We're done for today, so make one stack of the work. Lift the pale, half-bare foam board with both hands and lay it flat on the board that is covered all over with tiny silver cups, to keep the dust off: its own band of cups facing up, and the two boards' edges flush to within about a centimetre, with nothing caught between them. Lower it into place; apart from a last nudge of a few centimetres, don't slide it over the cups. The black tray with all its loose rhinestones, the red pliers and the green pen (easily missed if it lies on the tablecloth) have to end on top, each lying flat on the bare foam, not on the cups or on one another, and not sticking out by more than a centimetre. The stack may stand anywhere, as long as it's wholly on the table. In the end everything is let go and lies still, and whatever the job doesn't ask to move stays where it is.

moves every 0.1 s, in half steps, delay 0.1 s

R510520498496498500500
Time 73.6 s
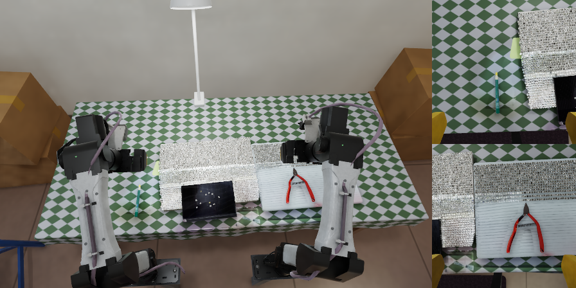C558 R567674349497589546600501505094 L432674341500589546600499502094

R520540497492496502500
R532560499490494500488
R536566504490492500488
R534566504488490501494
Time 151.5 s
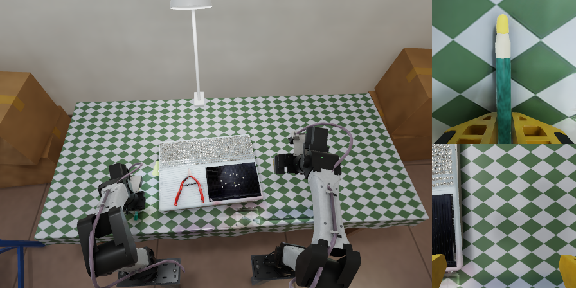C558 R567701354497589546600501505090 L425746330499599513600500507009

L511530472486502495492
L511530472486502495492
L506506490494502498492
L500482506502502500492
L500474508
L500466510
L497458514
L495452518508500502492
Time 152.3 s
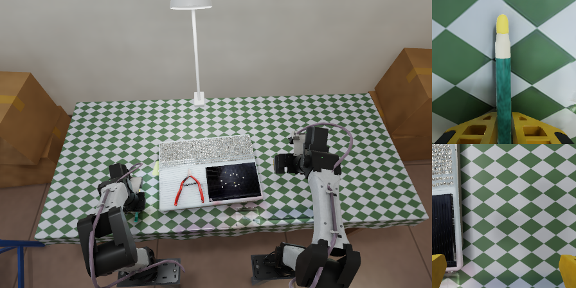C558 R567701354497589546600501505090 L426745328501600509600498506009

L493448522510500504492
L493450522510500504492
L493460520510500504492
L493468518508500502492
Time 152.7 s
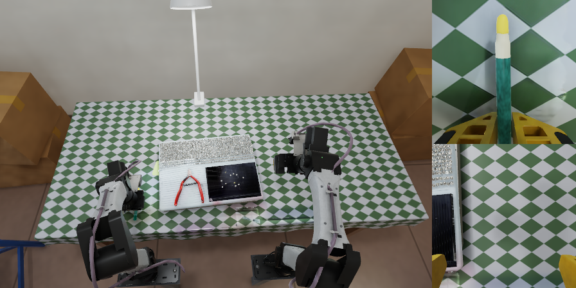C558 R567701354497589546600501505090 L426741328501600509600498506009

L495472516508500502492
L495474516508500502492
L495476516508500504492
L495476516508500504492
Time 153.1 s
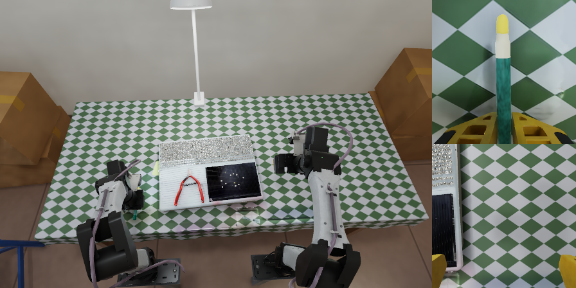C558 R567701354497589546600501505090 L426740328501600509600498506009

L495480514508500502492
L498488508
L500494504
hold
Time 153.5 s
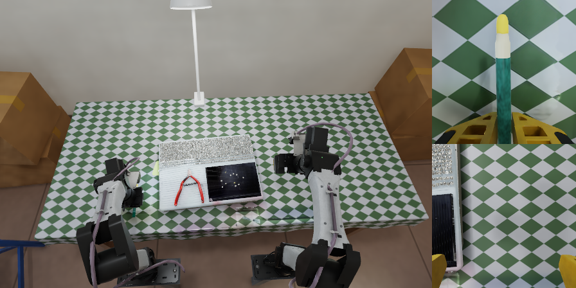C558 R567701354497589546600501505090 L425738330500599513600499506009

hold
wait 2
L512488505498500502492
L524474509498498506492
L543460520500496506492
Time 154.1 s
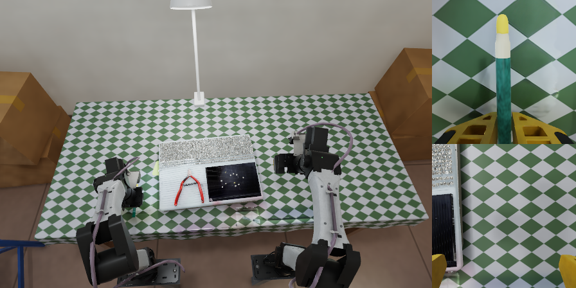C558 R567701354497589546600501505090 L426737330500599512600499505009

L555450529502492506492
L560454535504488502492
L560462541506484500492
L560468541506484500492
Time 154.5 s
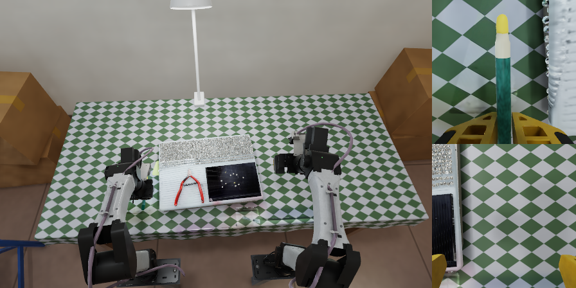C558 R567701354497589546600501505090 L437728335500599513600499503009

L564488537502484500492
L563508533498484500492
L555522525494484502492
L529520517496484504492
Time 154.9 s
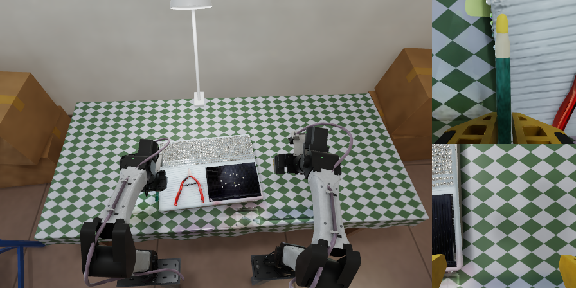C558 R567701354497589546600501505090 L449725341502599516600497505009

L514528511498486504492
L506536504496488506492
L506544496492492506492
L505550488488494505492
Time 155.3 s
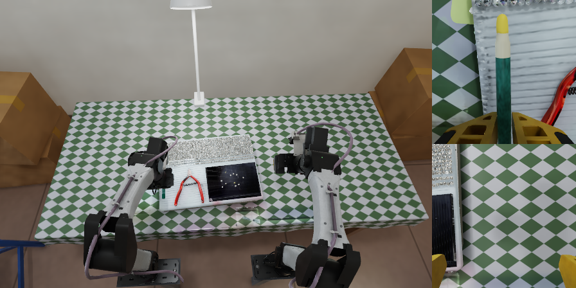C558 R567701354497589546600501505090 L453726344502598518599497509009

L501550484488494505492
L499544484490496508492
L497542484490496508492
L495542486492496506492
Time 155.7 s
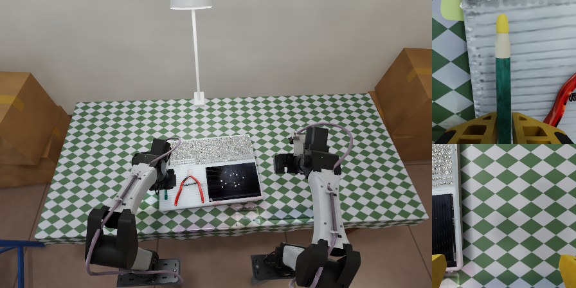C558 R567701354497589546600501505090 L454729344501599516599497511009

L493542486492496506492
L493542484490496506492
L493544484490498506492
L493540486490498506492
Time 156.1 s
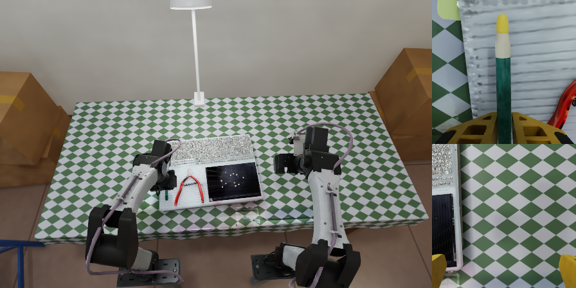C558 R567701354497589546600501505090 L454731344501599517599497511009

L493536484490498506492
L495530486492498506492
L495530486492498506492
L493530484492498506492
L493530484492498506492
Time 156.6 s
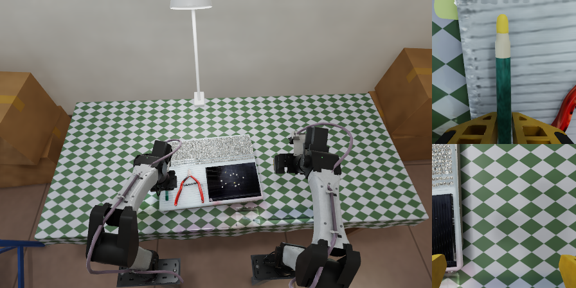C558 R567701354497589546600501505090 L454732344501599516599497511009

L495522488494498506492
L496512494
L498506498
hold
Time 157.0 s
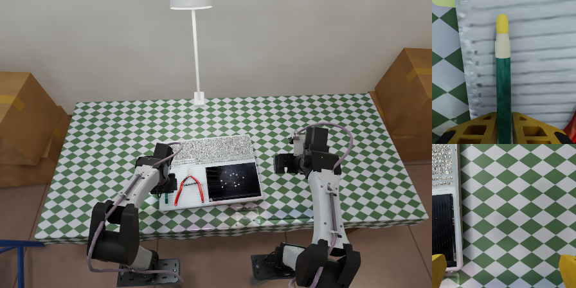C558 R567701354497589546600501505090 L454735342499599513599500512009

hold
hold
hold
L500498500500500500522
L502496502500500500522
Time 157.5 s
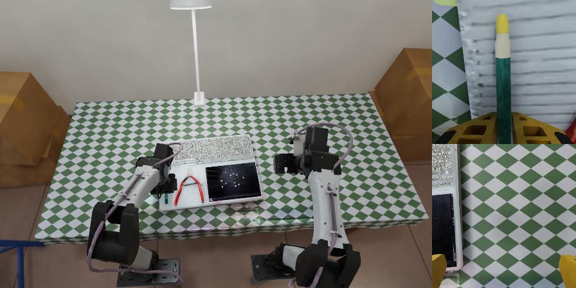C558 R567701354497589546600501505090 L453736342498599513599500512011

L502490506502500498516
L502486508
L501470512506500498500
L503456518510500498500
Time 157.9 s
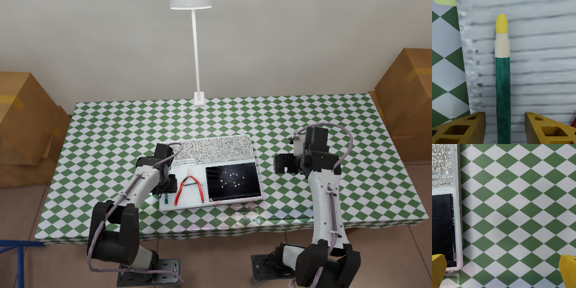C558 R567701354497589546600501505090 L454736342498599513599500512030

L503448514508500498500
L502444510508500500500
L490436506512500503500
L478428507518502503500
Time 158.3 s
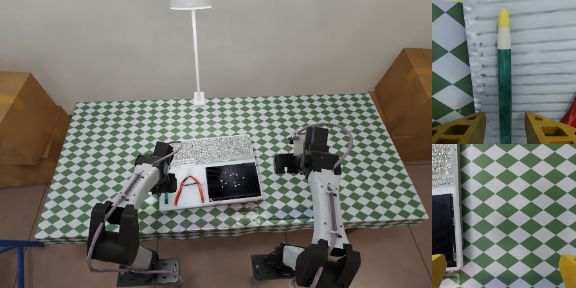C558 R567701354497589546600501505090 L453733341497599510599501512030

L467404515528506501515
L461386520534510500515
L449376524538512500520
L443376523538516500514
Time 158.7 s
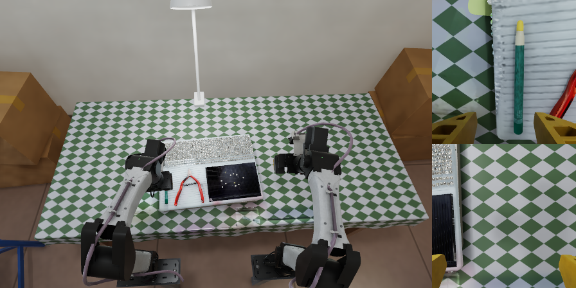C558 R567701354497589546600501505090 L449721341497598520599501512048

L433392523536518500509
L429406523536520500500
L447432516528520501500
L473448515522520501500
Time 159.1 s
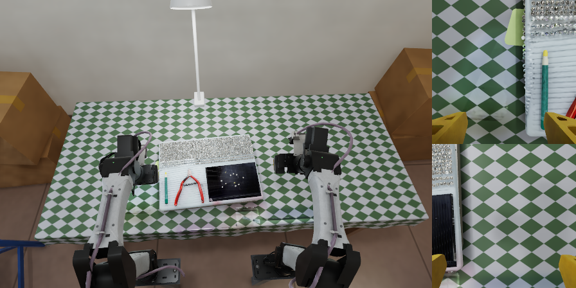C558 R567701354497589546600501505090 L436709344496594535599500511060

L489454514520518499500
L489456514518514499500
L487454513518510499500
L487454513518508501500
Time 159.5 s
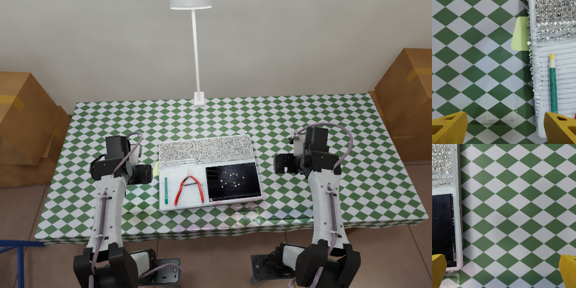C558 R567701354497589546600501505090 L433707344498592538600499506060

L491456512518508501500
L498458510516508501500
L500460510516506501500
L500462510514506501500
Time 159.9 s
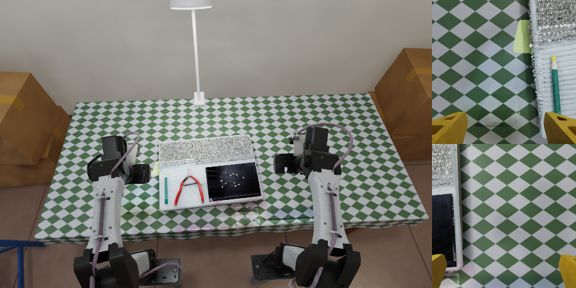C558 R567701354497589546600501505090 L431706345499592540600499504060

L500462510514504501500
L500464508514504499500
L500468506512504499500
L500480504506502500500
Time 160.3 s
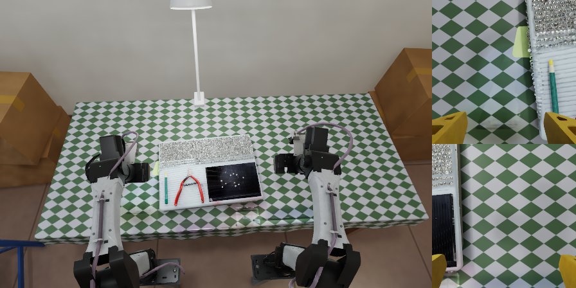C558 R567701354497589546600501505090 L431703345499590544600499503060

L502492504
hold
hold
L502504498
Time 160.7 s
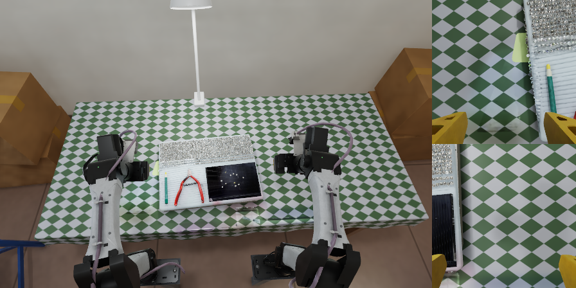C558 R567701354497589546600501505090 L431701346500589546600499502060

hold
hold
hold
hold
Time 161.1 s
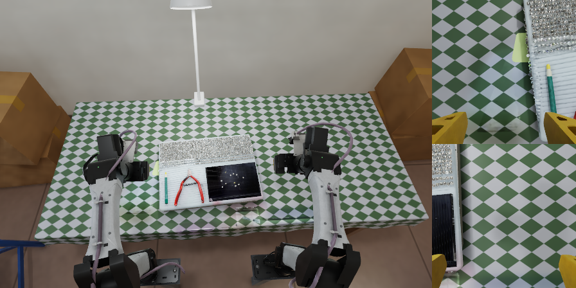C558 R567701354497589546600501505090 L431701346500589546600499502060

hold
hold
hold
hold
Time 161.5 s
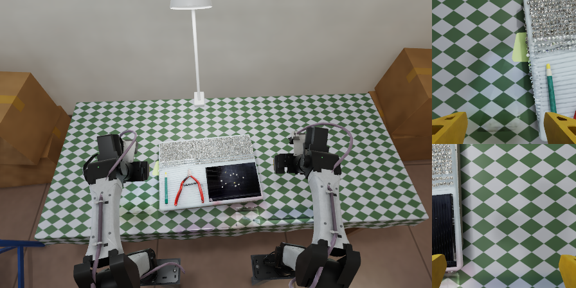C558 R567701354497589546600501505090 L431701346500589546600499502060

hold
hold
hold
hold
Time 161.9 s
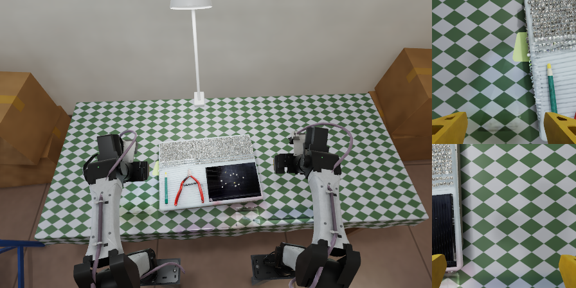C558 R567701354497589546600501505090 L431701346499589546600500502060

done
